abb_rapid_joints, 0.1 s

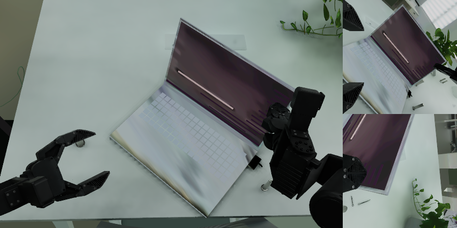R joints 0 -24 -2 -129 -61 57 -53, 512 -300 206, 81 -20 -56, -24 -97 -1, 0. L joints 14 57 -14 -122 5 -1 -23, 406 123 196, 55 -75 -36, -79 -32 -52, 89. Camera 145 -3 866, 47 -4 -88, -2 -100 4
T_ROB_R: MoveAbsJ [-0.2,-23.6,-2.2,-128.8,-61.0,57.2,-53.4], vmax, fine, tool0;
T_ROB_R: g_MoveTo 0.0;
T_ROB_L: MoveAbsJ [13.7,56.7,-13.8,-121.7,4.6,-1.1,-23.5], vmax, fine, tool0;
T_ROB_L: g_MoveTo 89.0;

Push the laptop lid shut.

T_ROB_R: MoveAbsJ [-3.1,-25.7,-2.1,-122.5,-58.3,54.8,-48.4], vmax, fine, tool0;
T_ROB_L: MoveAbsJ [7.0,54.9,-18.2,-115.7,1.1,-7.3,-27.7], vmax, fine, tool0;
T_ROB_L: g_MoveTo 83.0;
